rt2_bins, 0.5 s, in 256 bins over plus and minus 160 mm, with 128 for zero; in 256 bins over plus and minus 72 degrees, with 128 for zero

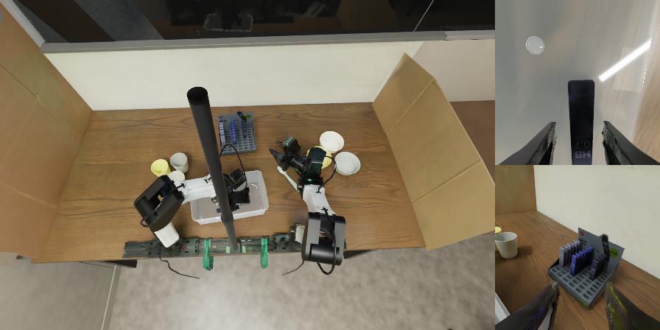R 334 -169 234, 70 71 -10, 71 -69 11, 39. L 164 26 19, -4 -9 -100, -99 -14 6, 40. Camera -166 -43 1007, 48 -2 -88, -4 -100 0

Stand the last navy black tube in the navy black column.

0 128 128 128 128 128 128 148 128 127 128 128 128 128 192
